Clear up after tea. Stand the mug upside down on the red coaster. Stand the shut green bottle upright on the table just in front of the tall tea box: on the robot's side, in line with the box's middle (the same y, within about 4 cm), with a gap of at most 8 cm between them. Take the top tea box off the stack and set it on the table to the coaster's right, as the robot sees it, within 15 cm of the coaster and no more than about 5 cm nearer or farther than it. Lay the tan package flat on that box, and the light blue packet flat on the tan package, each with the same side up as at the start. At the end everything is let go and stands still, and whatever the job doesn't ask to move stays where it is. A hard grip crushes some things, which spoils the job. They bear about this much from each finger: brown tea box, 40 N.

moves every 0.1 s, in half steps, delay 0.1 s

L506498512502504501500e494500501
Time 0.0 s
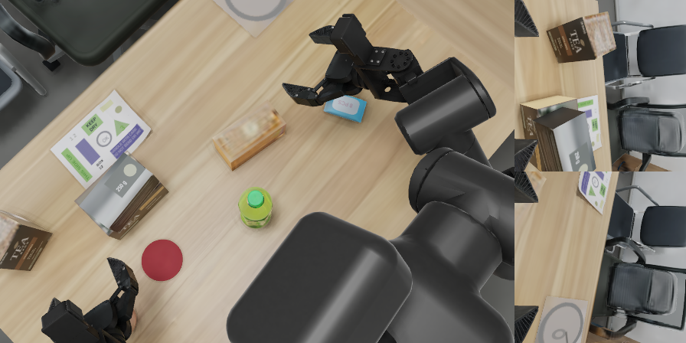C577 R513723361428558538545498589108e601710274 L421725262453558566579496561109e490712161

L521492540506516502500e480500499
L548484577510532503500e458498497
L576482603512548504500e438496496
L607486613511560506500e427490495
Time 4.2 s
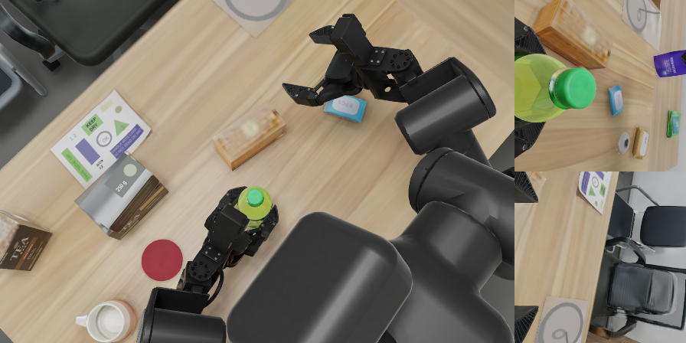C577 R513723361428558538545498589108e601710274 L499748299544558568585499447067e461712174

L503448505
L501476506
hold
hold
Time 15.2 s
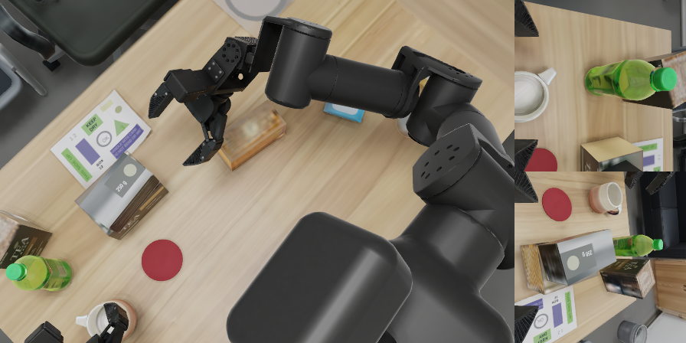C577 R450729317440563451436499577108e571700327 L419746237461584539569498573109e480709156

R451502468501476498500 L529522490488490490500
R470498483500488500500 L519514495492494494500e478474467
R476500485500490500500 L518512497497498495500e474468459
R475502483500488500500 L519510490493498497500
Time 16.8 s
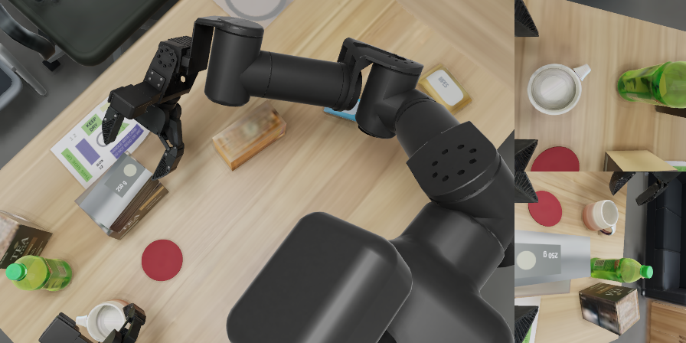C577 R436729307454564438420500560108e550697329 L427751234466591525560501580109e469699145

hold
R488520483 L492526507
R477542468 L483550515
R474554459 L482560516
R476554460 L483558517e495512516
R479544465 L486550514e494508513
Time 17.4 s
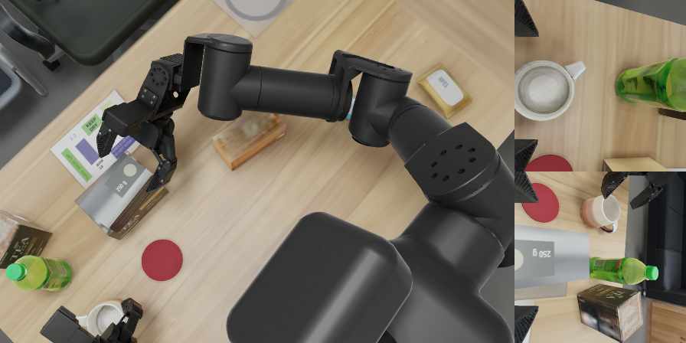C577 R432737302454564439420499560108e547699326 L423761237466591525560501580109e470701148

R483536471 L488542511
R488524483 L492526507
R494516488 L498516506
R498508496498500499460 L499508504500500500460
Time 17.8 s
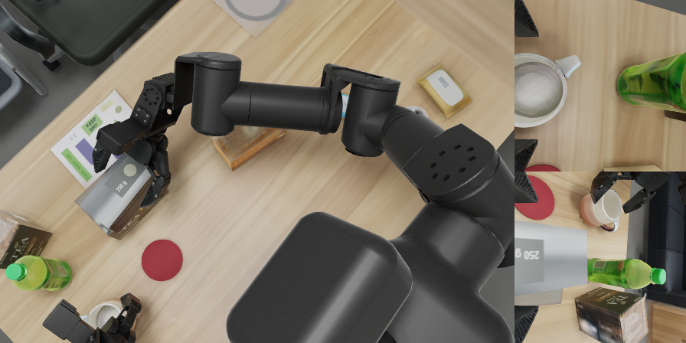C577 R428743297454564438419500559108e544701323 L421768239466591525561501580109e468703150

R500504497498498499460 L502504501501500498460
R500500500500500500460 L502502501501500498460
R498498499500500500475 L500502497500500500460
R500500500500500500491 L501502498500500500460
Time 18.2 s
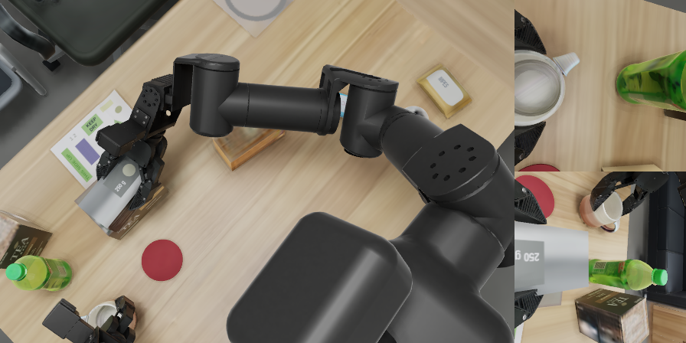C577 R428744296455564438419500559071e544701322 L421768239466591526561500579079e468703150

R500500500500500500493 L501502498500500500460
R500500500500500500494 L501502498500500500460
R500500500500500500494
R500496500500500500504 L501498498
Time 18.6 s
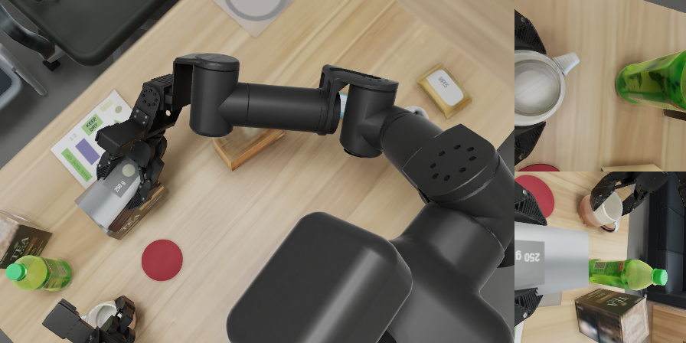C577 R428744296455564438419500559069e544701322 L421768239466591526561500579079e468703150

R500492500 L501494498
R500480500 L501472498
R499466502 L499450502
R499452504 L493428505
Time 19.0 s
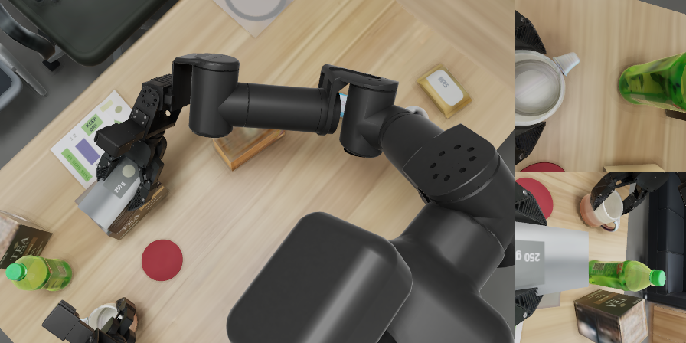C577 R429742296456564438419501559068e544701323 L422765238467591525561500580079e468702150

R498444506 L492416507
R496460505 L492444507
R496482505 L492476507e483488496
R500496503 L497492503e490492497
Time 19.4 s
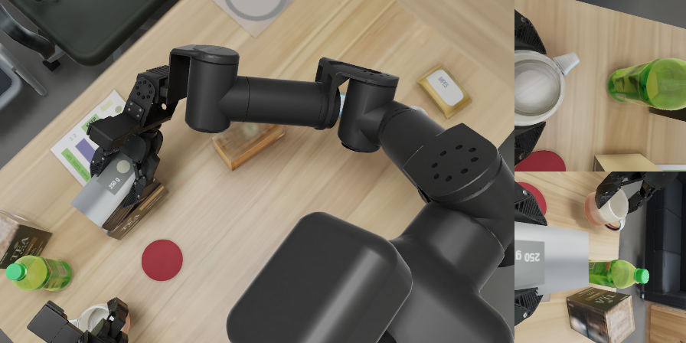C577 R428734296455564438419500559068e543699324 L421754238467591525561500580079e464700149

R500496503 L500496503
R500496503 L502496504
R500498503 L502496504
L500496503
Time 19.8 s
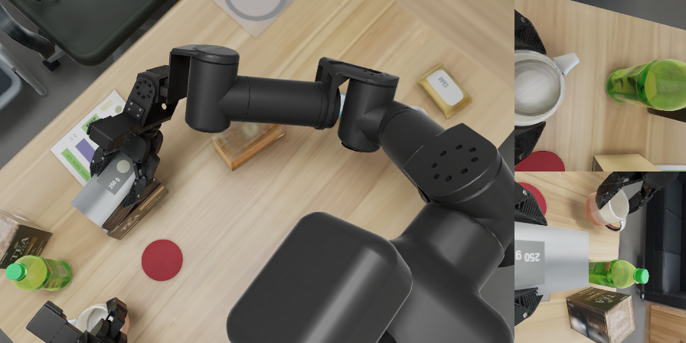C577 R428734296455564438419500559068e543699324 L421754238466591525561500579079e463699148

hold
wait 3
R517496498 L512490510513500493490
R535494495500502500500 L523480519529502487490
R548496495500504500500 L524478515533500485490
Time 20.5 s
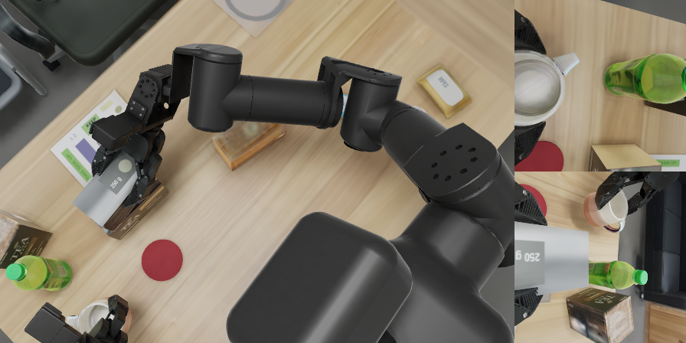C577 R430733296455564438419500559068e545699325 L423752241470590533561492578079e466699147

R553498492 L522480510532500482490
R556498491500504500500 L524480512532500482490
R556498491 L522480510533500485490
R556502491500504500500 L526480513534500484490
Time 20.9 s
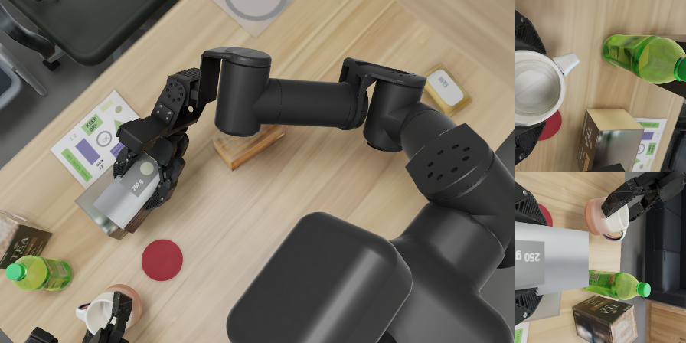C577 R441732295453564439421500561068e556702325 L429747246481581555560465572079e476699143

R556508494 L526480513532500482490e551494488
R556518491498504499500 L526480513532500482490e546494491
R553524492 L524482512532500482490
R550532492498504499500 L526482513532500482490
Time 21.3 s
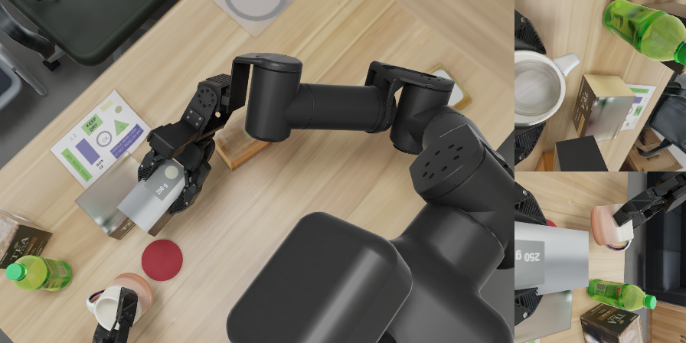C577 R452733293452564440422500563068e567703324 L434742250492566575555441559079e486699142

R546538494 L524482515532500482490
R540544492500504497500 L524482515532500482490
R536548493 L524480515535500482490
R531552494500504500500 L526480516535500482490
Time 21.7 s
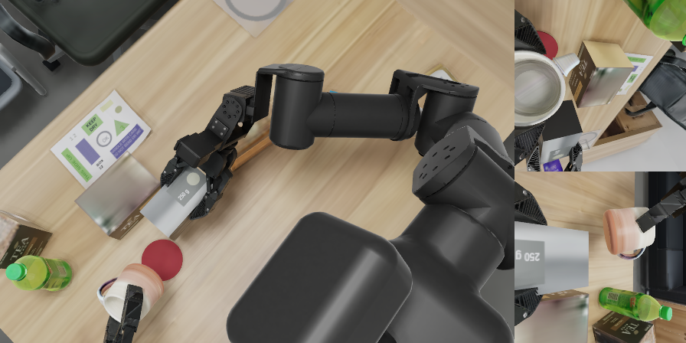C577 R460741292450564441424500565068e578704321 L440737254500546589548422540079e494699142

R525556497 L527482517534500481490
R524558496500504497500 L529482518534500481490
R520560498 L526480519534500481490
R517560495498502499500 L529480518534502481490e507500501
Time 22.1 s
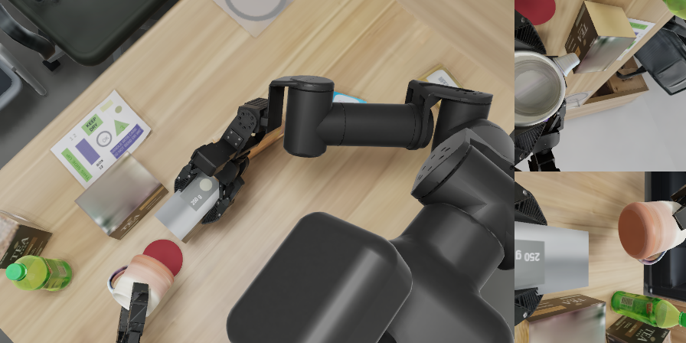C577 R464751292449564443425499566068e584705318 L445732257505521598538409518079e500700144

R514562496 L528480520535502482490e502500501
R509562495 L532484518534504481490
R505560494 L532482518534502481490
R502538494498502499532 L516488513519500490490
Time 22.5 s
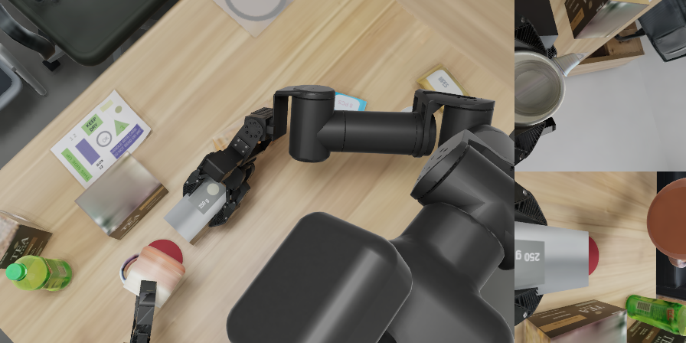C577 R466762292448564443426499567068e585706315 L451727261507495600526404494079e501701146

R501514493498502499532 L505498507505500497490e496500499
R499502494500500500525
R500502497500500500510
R500504497
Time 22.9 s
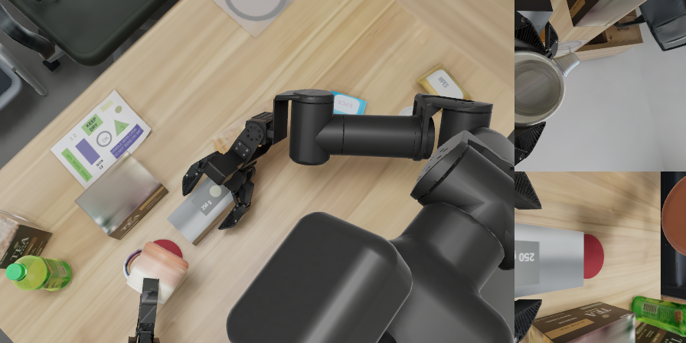C577 R466765291448564443426500567099e585706314 L452726262507490599524403489079e501702147

R500504497
R501502496
hold
R513480513500500500508
R522462523500500500508
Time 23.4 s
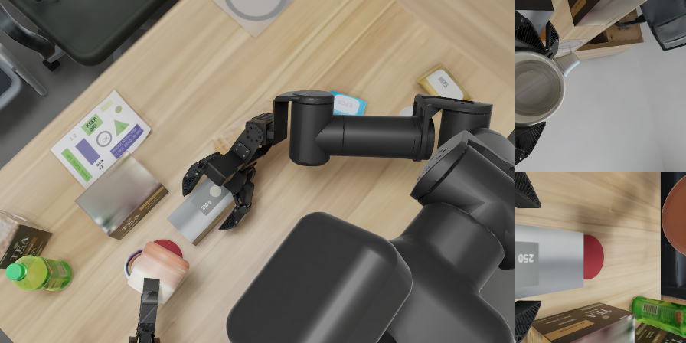C577 R467765291448564443426500567101e586706314 L452726262507490599523403488079e501702147

R522464530501500498507
R518472522
R516474521 Le487492487
R515476520 Le486490486
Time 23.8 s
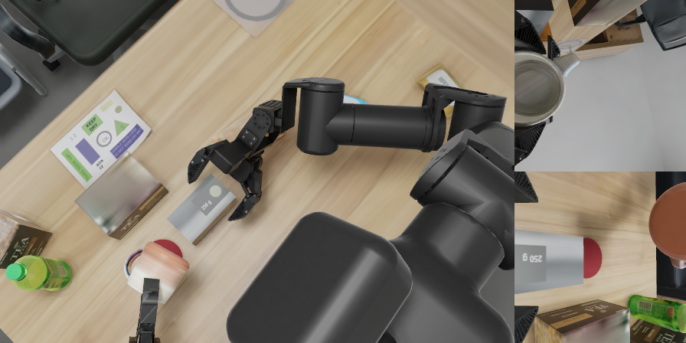C577 R470758295449564443426501567108e589703317 L452725262507489599523403488079e501702146

R512482517 L503504500
R510486513
R510488510
R508490509
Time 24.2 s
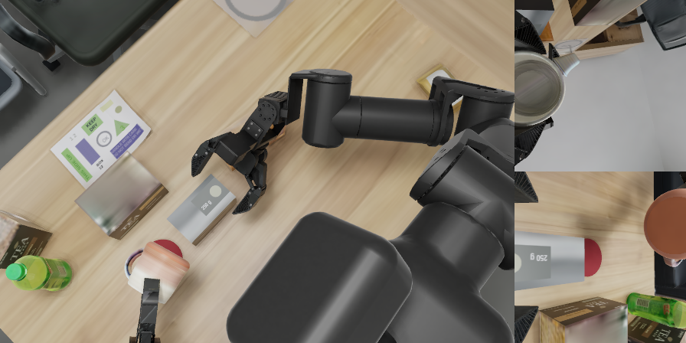C577 R473755297449564443426501567108e591701318 L452726262507490599523403488079e500701145

R507490508
R505490509
R507490511
R507492508 Le491494492
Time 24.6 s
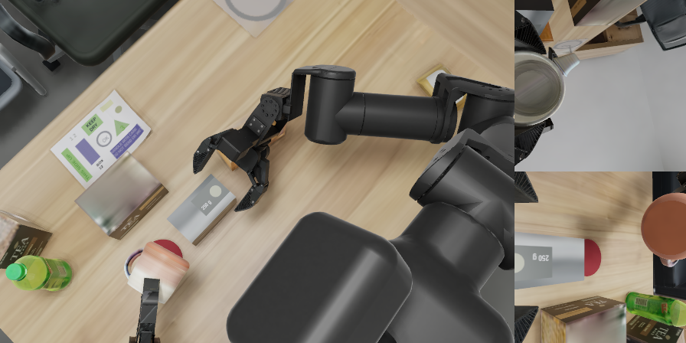C577 R474753299449564443426501567108e592700319 L452726262507490599523403488079e500701145

R503496505 Le491494492
hold
hold
hold
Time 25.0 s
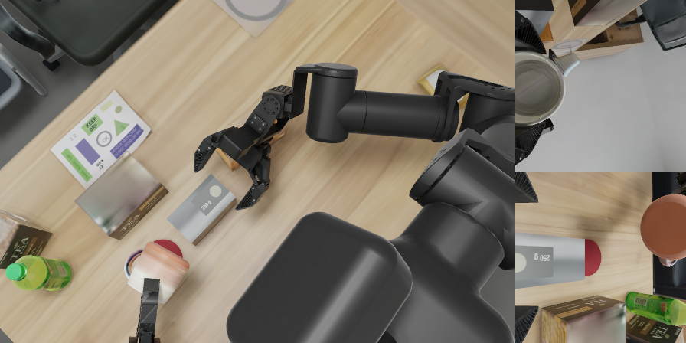C577 R474752299449564443426501567108e593700318 L452726262507490599523403488079e499700144

R499490492485506496500
R495482481469512493500
R490480477465516492500
R492480478465516492500
R492478475464514494500
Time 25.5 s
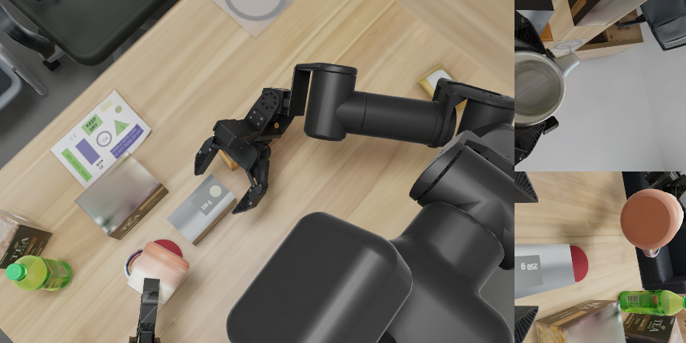C577 R473748295447554435432518571108e591703316 L452726262507490599523403488079e499700144

R490478477464514491500
R490478477464516491500
R490478477465516492500
R492480478465516492500
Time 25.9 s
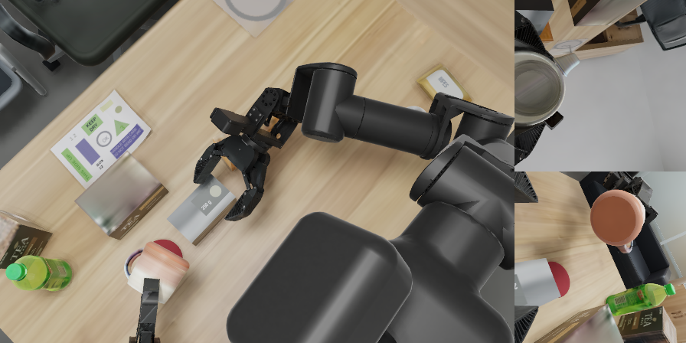C577 R472744290442539428442541570108e590707310 L452726262507490599523403488079e499700144

R492478478464514494500
R492480478462514493500
R492480478464516491500
R489478478465516492500
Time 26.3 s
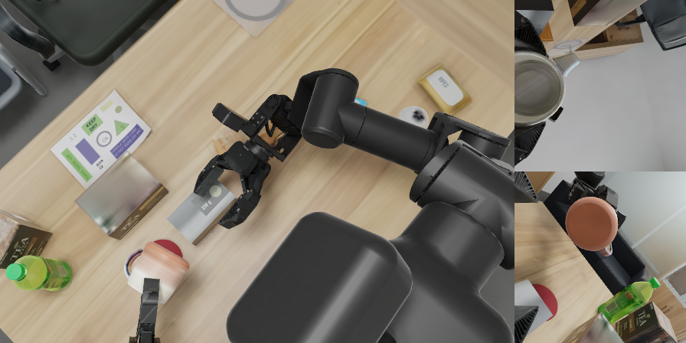C577 R470739284436522426453565560108e588711301 L452726262507490599523403488079e499700144

R490478477465516492500
R492480478464516491500
R492478478462514493500
R492478478462516493500
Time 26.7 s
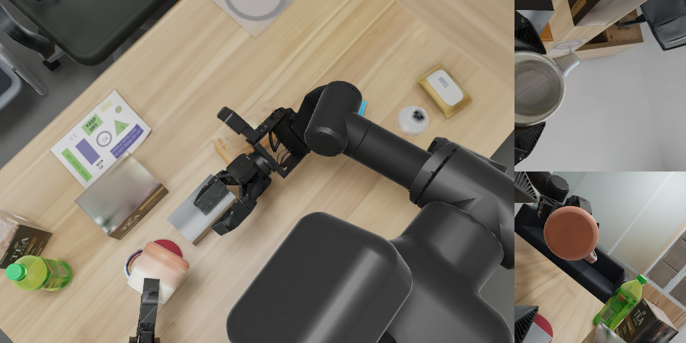C577 R469735280430509429462579547108e587714292 L452726262507490599523403488079e499700144

R492480478464516491500
R492480478464516491500e499506450
R491478480464516494500e503502456
R494484479464514491500
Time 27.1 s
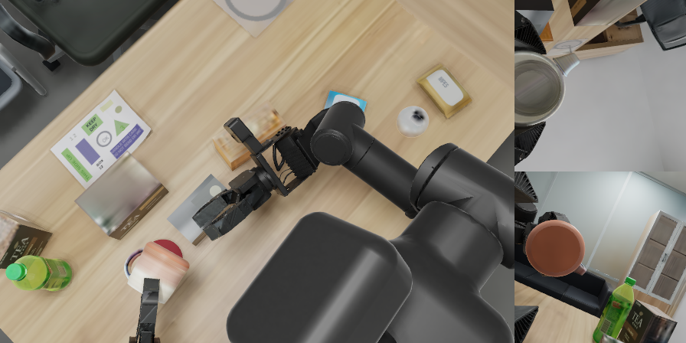C577 R467730275423495437471591528108e585716281 L452726262507490599523403488079e499700144

R493482477464514491500
R496488489478510495500
R500498497493504499500e511496496
Re513498513
